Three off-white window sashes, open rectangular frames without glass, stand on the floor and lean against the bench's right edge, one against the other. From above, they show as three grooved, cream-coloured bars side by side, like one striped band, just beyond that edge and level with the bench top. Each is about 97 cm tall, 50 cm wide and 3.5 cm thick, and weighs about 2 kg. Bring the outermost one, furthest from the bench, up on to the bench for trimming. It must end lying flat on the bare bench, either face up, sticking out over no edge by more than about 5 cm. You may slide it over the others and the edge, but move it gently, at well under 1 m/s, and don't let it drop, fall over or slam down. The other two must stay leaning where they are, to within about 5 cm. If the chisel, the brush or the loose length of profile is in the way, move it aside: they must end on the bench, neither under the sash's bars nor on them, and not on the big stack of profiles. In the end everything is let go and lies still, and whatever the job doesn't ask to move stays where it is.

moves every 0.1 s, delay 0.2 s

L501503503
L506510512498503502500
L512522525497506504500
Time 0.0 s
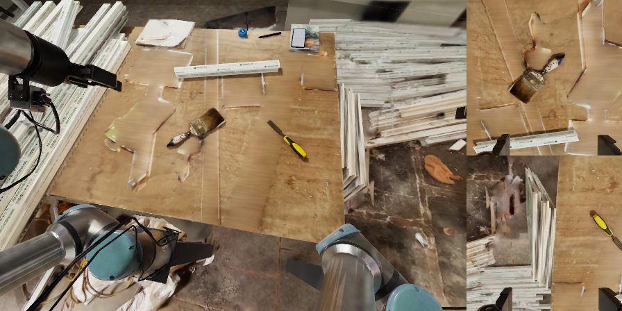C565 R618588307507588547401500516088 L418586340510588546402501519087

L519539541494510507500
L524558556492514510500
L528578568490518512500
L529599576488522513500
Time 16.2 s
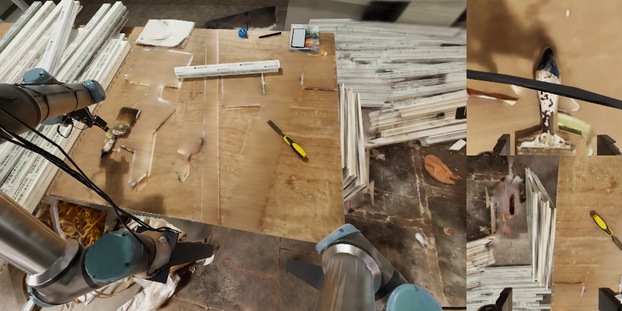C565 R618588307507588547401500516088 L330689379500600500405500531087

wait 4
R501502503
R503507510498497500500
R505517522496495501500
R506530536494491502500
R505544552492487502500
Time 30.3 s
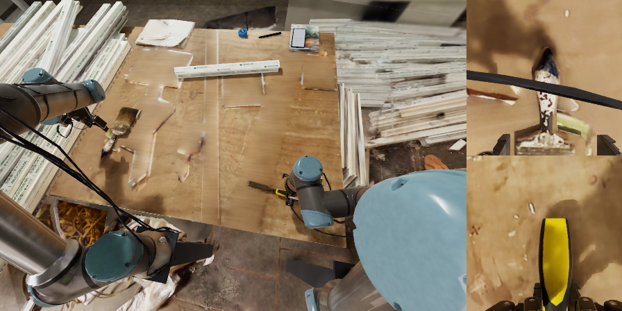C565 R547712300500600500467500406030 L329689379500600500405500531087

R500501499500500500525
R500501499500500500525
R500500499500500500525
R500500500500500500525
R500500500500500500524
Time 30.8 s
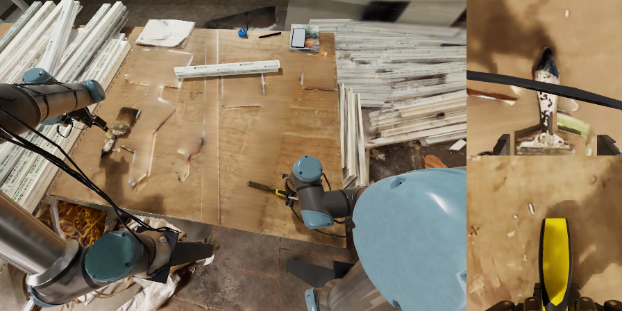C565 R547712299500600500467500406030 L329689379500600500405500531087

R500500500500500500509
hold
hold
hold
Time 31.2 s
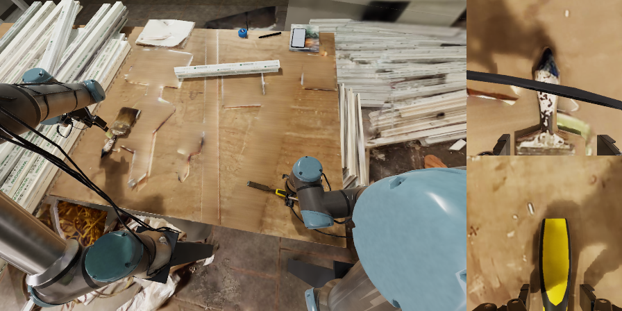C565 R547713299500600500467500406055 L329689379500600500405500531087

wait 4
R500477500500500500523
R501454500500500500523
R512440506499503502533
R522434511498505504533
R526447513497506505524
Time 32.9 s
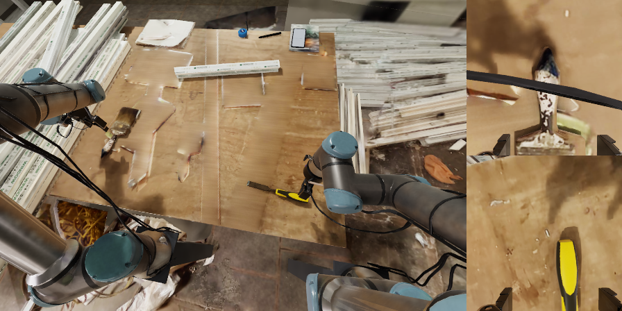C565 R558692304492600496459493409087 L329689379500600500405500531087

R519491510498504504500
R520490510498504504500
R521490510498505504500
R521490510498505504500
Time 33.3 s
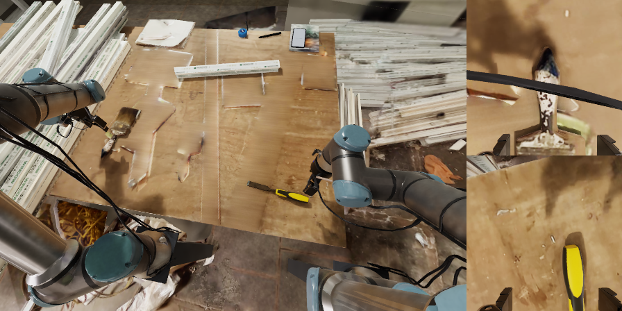C565 R563690306489599494456490411087 L329689379500600500405500531087

R521490510498505504500
R521490510498505504500
R519491510499504504500
R519490510499504504500
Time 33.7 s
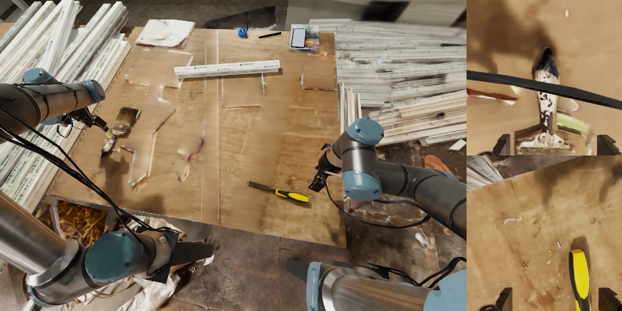C565 R568688308485599493453487413087 L329689379500600500405500531087

R519490510499504504500
R520490510498504504500
R521490510498505504500
R521490510498505504500
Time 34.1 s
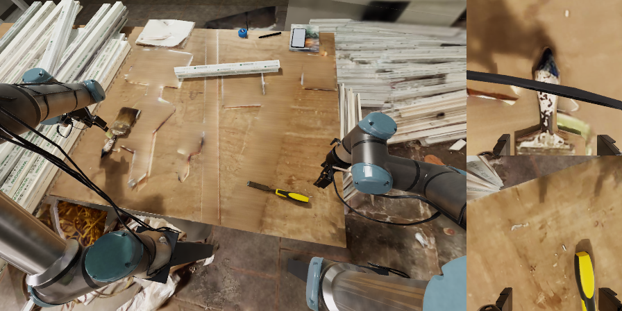C565 R572686311482598492450484415087 L329689379500600500405500531087

R521490510498505504500
R521491510498505504500
R519491509498504503500
R519491509498504503500
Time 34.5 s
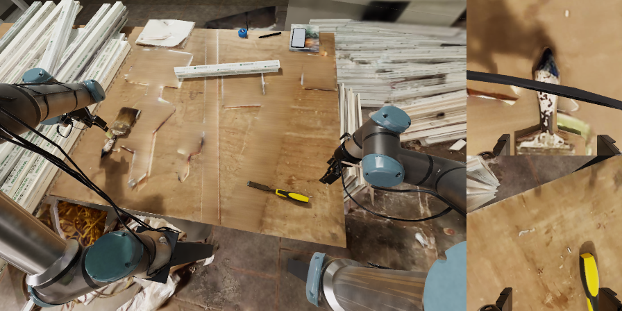C565 R577683313478597491448481417087 L329689379500600500405500531087

R519491509498504504500
R520491510498504504500
R521491510498505504500
R521491510498505504500
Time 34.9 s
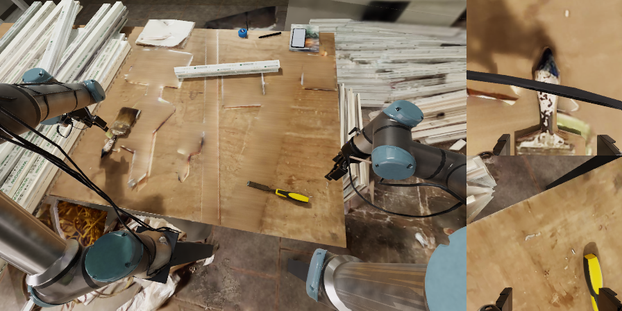C565 R582681315475596490445478419087 L329689379500600500405500531087

R521491510498505504500
R521491510498505504500
R519491509498504504500
R519491509498504504500
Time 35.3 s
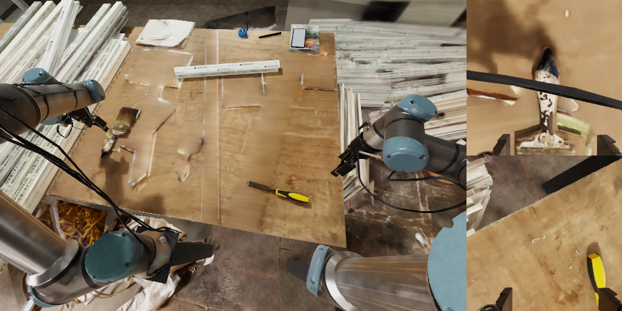C565 R587679317472595490443475422087 L329689379500600500405500531087

R519491509498504504500
R520491509498504504500
R521491510498505504500
R521491510497505504500
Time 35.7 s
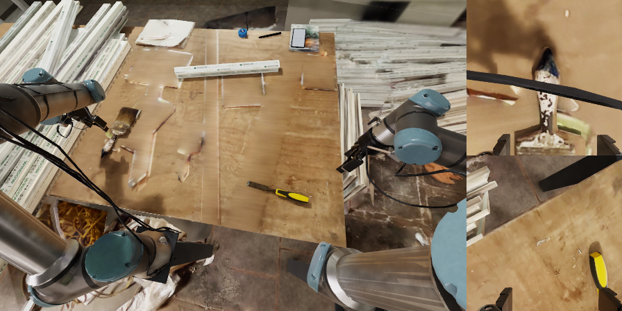C565 R591677319468594489441471424087 L329689379500600500405500531087

R521491510497505504500
R521491510497505504500
R519491509498504504500
R519491509498504504500
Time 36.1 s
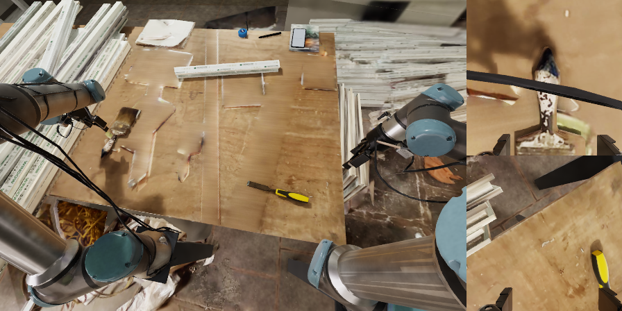C565 R596675321465593488439468427087 L329689379500600500405500531087

R520491509498504504500
R520491510498504504500
R521491510498505504500
R521491510498505504500
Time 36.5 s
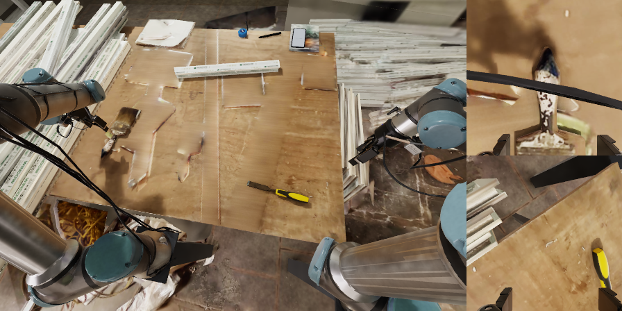C565 R601673324461591488438464430087 L329689379500600500405500531087

R521491510498505504500
R521491510498505504500
R519491509498504503500
R518492508498504503500
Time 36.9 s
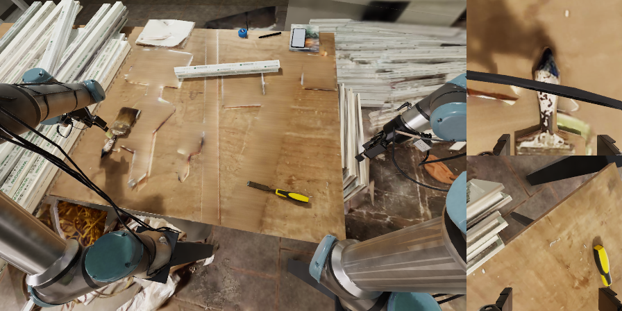C565 R606671326458590488436461433087 L329689379500600500405500531087

R517492508498503503500
R516493507498503503500
R514493507499503503500
R513494506499503503500
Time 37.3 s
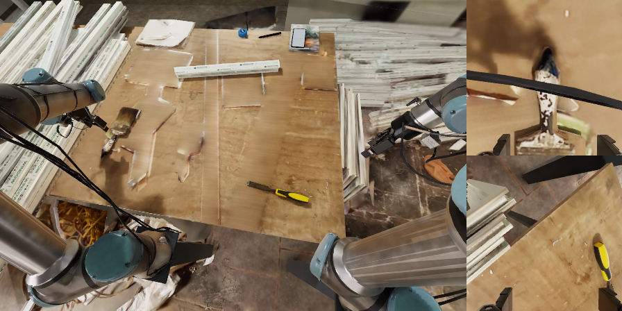C565 R610669328455588488435458436087 L329689379500600500405500531087

R512495506499503502500
R511495505499503502500
R510496505499502502500
R509496504
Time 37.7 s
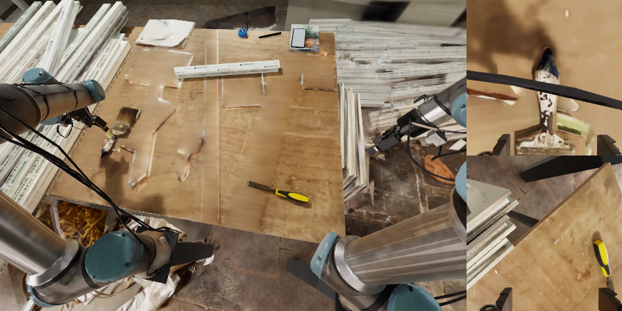C565 R613667329453587488435456438087 L329689379500600500405500531087

R508496504499502502500
R507497504
R506497504
R506497503
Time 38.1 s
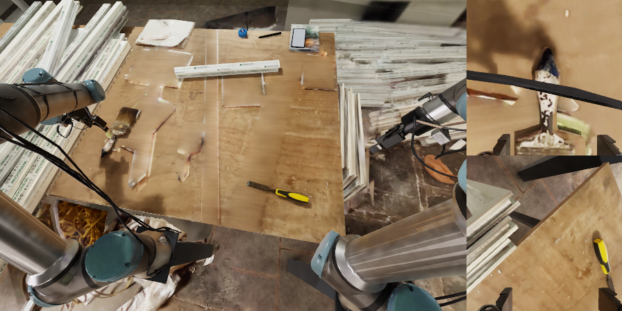C565 R616666330451587488435455439087 L329689379500600500405500531087

R505498503
R505498502499501501500
R505498502
R504498502
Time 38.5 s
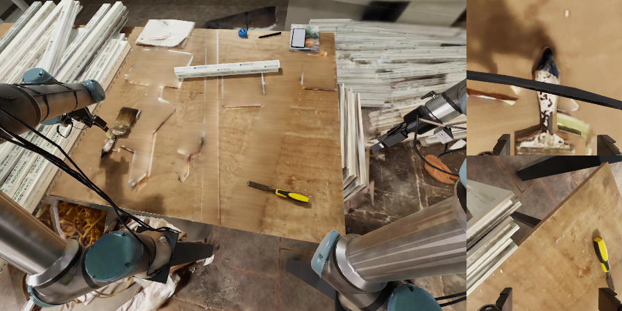C565 R617666331451586488434454440087 L329689379500600500405500531087

R504498502
R504498502500501501500
R504498502
R504498502
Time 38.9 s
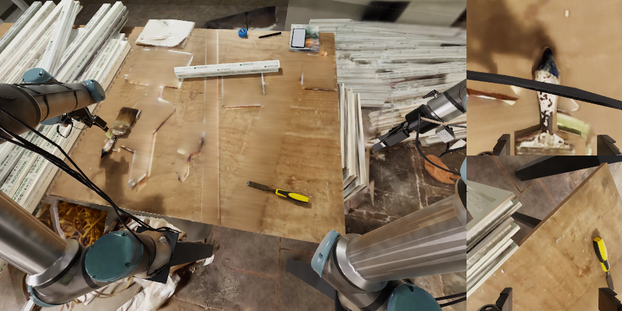C565 R618665331450586488434453441087 L329689379500600500405500531087

R504498502500502501500
R504498502
R504498502
R503499502
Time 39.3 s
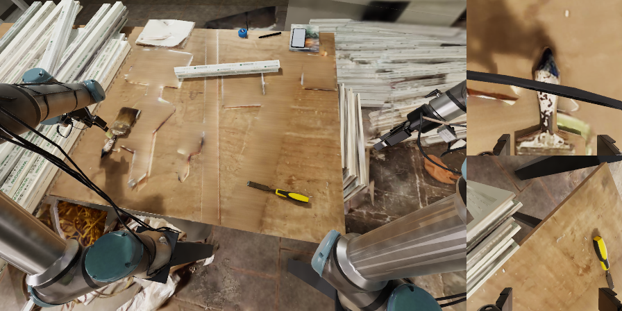C565 R619665332449585488434453441087 L329689379500600500405500531087

R502499502
R502499501
hold
hold
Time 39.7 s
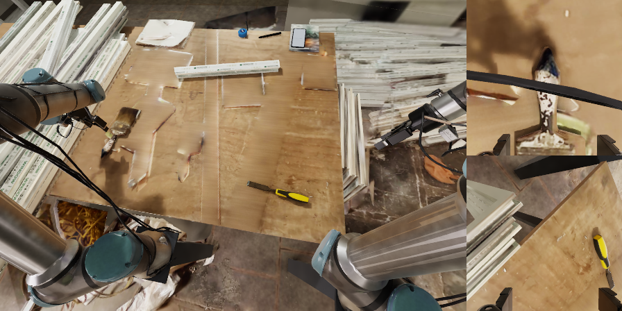C565 R620665332449585489434452442087 L329689379500600500405500531087

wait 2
R502502504499501501500
R507508514498505505500
R515518528495510509500
R525532544493517515500
R535547558490523520500
R544563568487528525500
R550579573485532528500
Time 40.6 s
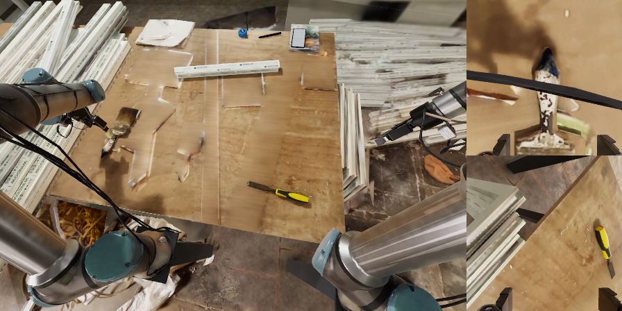C565 R623668338442581490433446449087 L329689379500600500405500531087

R554592573483534530500
R542575555486527524500
R541581550486527524500
R538583543486526523500
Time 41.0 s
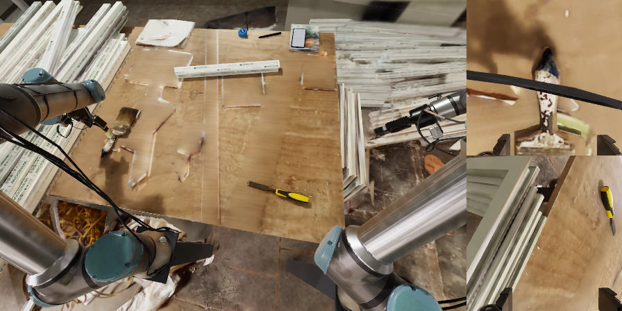C565 R634685355424565498437427473087 L329689379500600500405500531087

R536586539486526523500
R532581532487523521500
R524565524489518516500
R516545515493512511500
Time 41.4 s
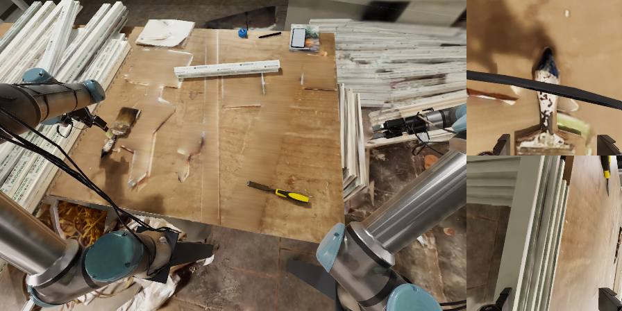C565 R644704366414550510449414495087 L329689379500600500405500531087

R509527508496507506500
R504514504498504503500
R502507502
R500503501
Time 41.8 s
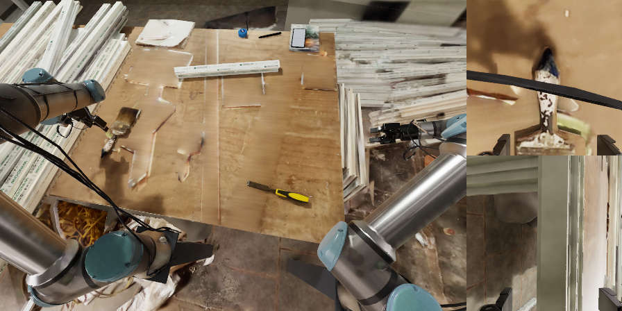C565 R649717371411541517459409506087 L329689379500600500405500531087

R500502500
hold
hold
hold
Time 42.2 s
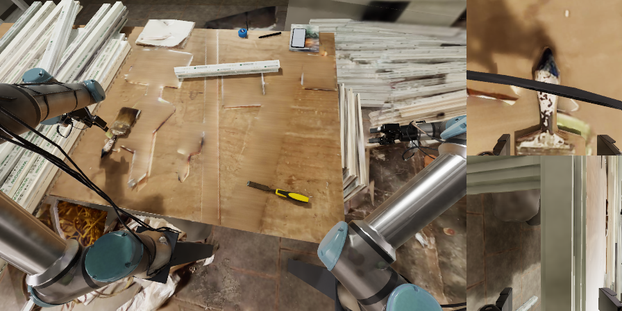C565 R649718371410541518460409507087 L329689379500600500405500531087

hold
R495501500501499505500
R491502501501499510500
R488503502502499514500
R488503503502500514500
R487503503503500514500
R487503503503500514500
R488502503503500513500
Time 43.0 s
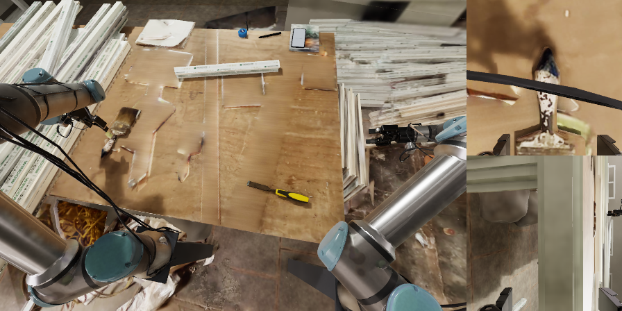C565 R647719371407532518469405506087 L329689379500600500405500531087

R488502503502500513500
R489502503502500512500
R491502502502500510500
R492501502501500507491
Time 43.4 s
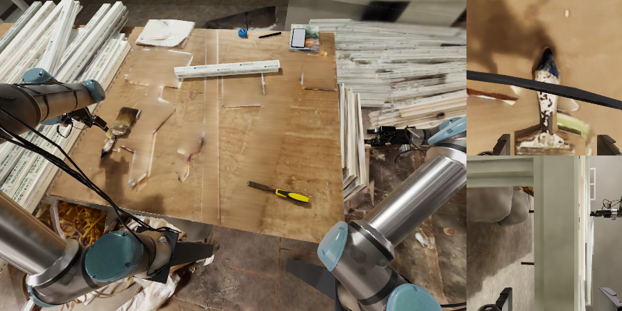C565 R644720372404521519480402504087 L329689379500600500405500531087

R493501502501500504491
R493501502501500502491
R493500502
R494500502
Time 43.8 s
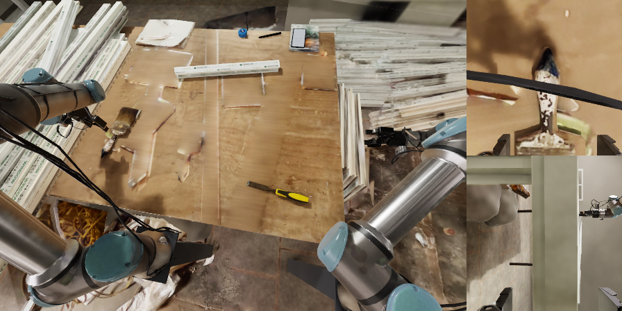C565 R642720372403514519486401503085 L329689379500600500405500531087

R494500502
R495500502
R495500502
R495499502
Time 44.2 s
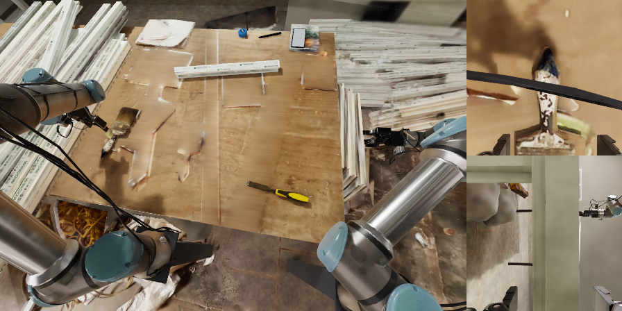C565 R640721372403513519487401503078 L329689379500600500405500531087

R495499502
R496498502
R496498502
R496498502
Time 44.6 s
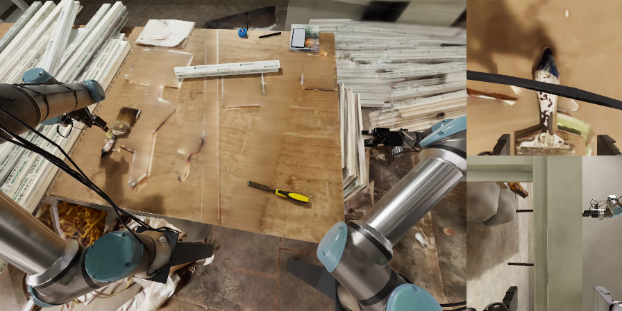C565 R639721372403513519487401503078 L329689379500600500405500531087

R496498502
R496498502
R496498502
R497498502
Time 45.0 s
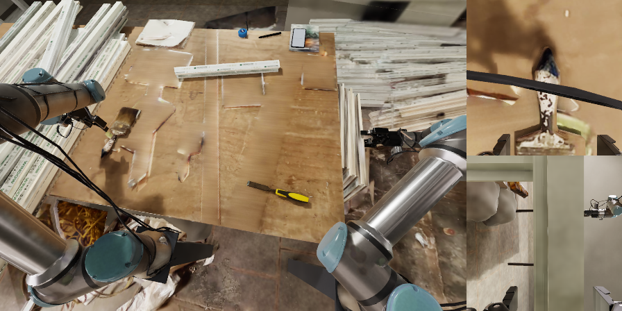C565 R638721373403513519487401503078 L329689379500600500405500531087

R498497502500499500460
R499497502500499500460
R500497502500499500460
R500498501
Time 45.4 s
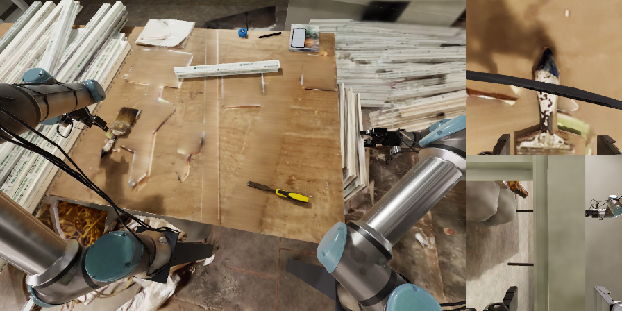C565 R637721373403513519487401503078 L329689379500600500405500531087

R500499500500500500460
R500500500500500500460
R500500500500500500460
R500500500500500500460
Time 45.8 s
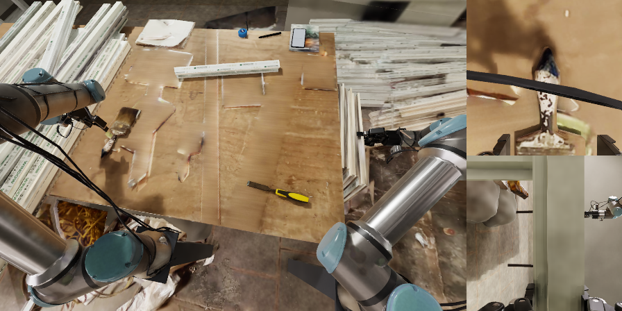C565 R637721373403513518487401502045 L329689379500600500405500531087

R500500500500500500460
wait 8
R501487500
R502475500500501500490
R504452500
R506431500
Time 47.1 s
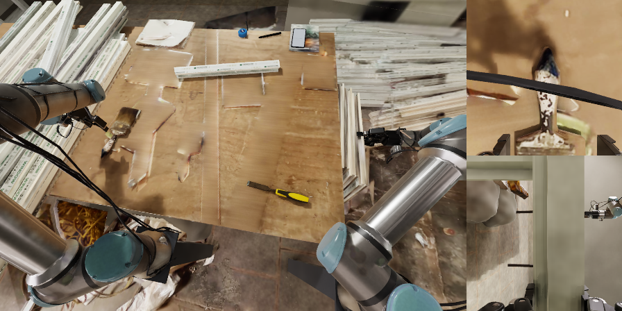C565 R637720373403513518487401502045 L329689379500600500405500531087

R509416501501501501490
R510406502
R508426502
R508423503
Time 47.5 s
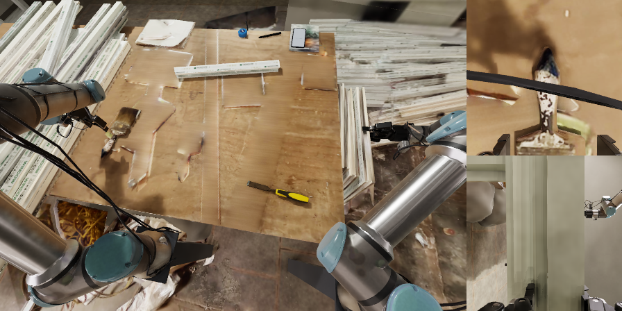C565 R638707373403513519488401503045 L329689379500600500405500531087

R507420505500500501490
R504412507
R503428506
R499424508
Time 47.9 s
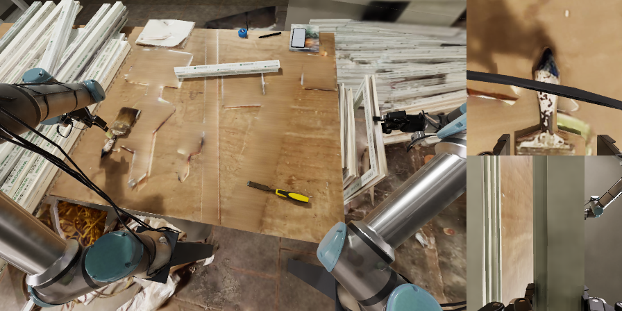C565 R640688374402511519489401502045 L329689379500600500405500531087

R496421509
R494412511
R495429509
R493424510501500500490
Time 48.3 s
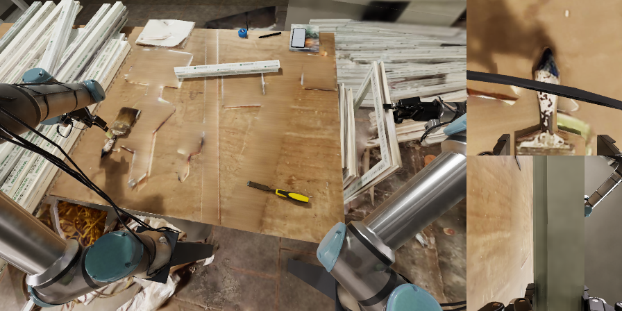C565 R640670376402511519490401503045 L329689379500600500405500531087

R492421510
R488412511
R490429509
R487425509
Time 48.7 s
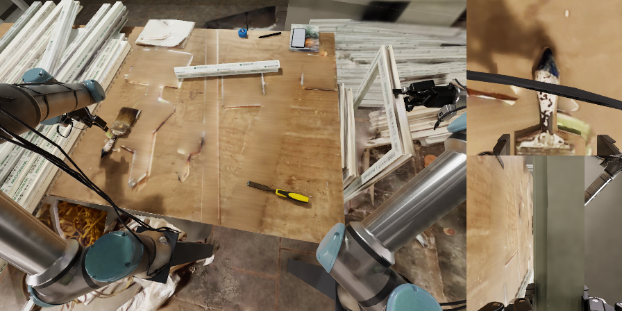C565 R639652378402511519490401503045 L329689379500600500405500531087

R480424509
R473417510500500498490
R476433508
R472436507500500497490
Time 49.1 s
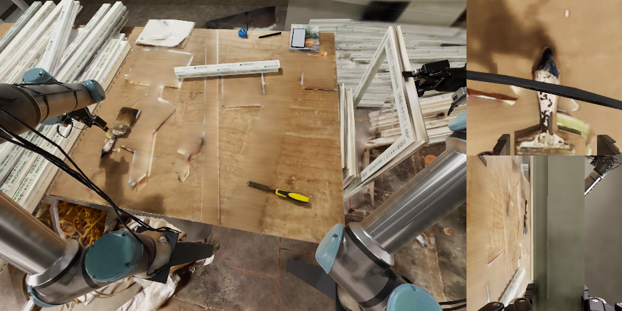C565 R635634380402510519490401502045 L329689379500600500405500531087

R470439507500500496490
R465443507500500495490
R461445508499500494490
R464456507499500494490
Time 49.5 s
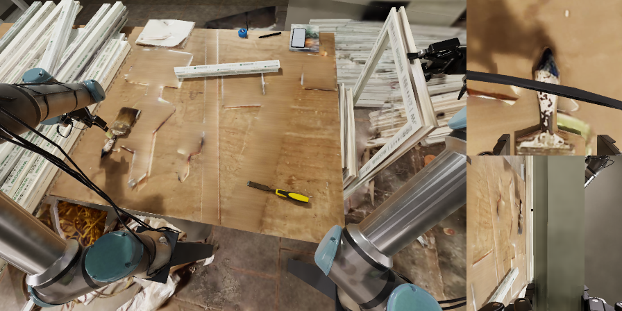C565 R629618382403512519488401503045 L329689379500600500405500531087

R468466506499500494490
R472475505499500495490
R475480504500500495490
R477483504500500496490
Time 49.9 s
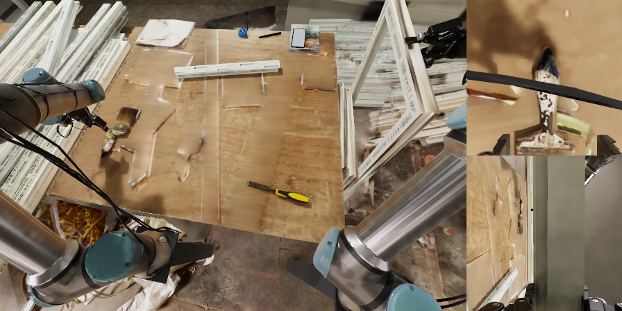C565 R620608384403517518483401504045 L329689379500600500405500531087

R477487504500500495490
R476490504500500495490
R475492504500500495490
R475493504499500494490
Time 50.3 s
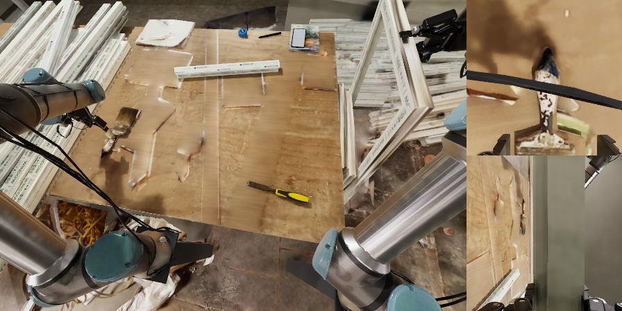C565 R615604385404521518480402504045 L329689379500600500405500531087

R475494504499500494490
R475496504499500494490
R475497504500500494490
R475499504500500494490
